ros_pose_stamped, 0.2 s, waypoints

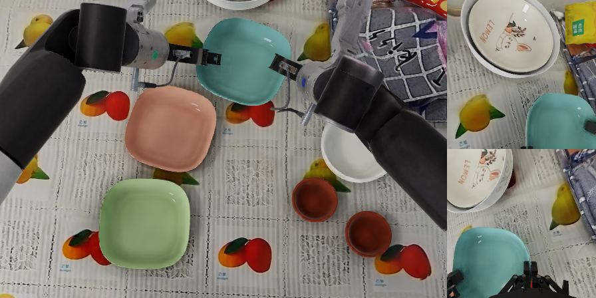R 575 -109 80, 51 21 -83, -27 -88 -39, 2. L 589 33 82, 31 -46 -83, -26 -88 38, 2. Camera 172 -17 981, 28 1 -96, 3 -100 0
right_pose: {position: {x: 0.5747, y: -0.1089, z: 0.0795}, orientation: {x: -0.940, y: 0.184, z: -0.240, w: 0.158}}
right_gripper: {position: 0.0022}
left_pose: {position: {x: 0.5887, y: 0.0332, z: 0.0823}, orientation: {x: 0.953, y: -0.095, z: 0.186, w: 0.220}}
left_gripper: {position: 0.0018}

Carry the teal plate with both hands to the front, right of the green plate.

right_pose: {position: {x: 0.5461, y: -0.1008, z: 0.0804}, orientation: {x: -0.943, y: 0.165, z: -0.236, w: 0.167}}
right_gripper: {position: 0.0000}
left_pose: {position: {x: 0.5541, y: 0.0424, z: 0.0824}, orientation: {x: 0.954, y: -0.079, z: 0.189, w: 0.218}}
left_gripper: {position: 0.0000}
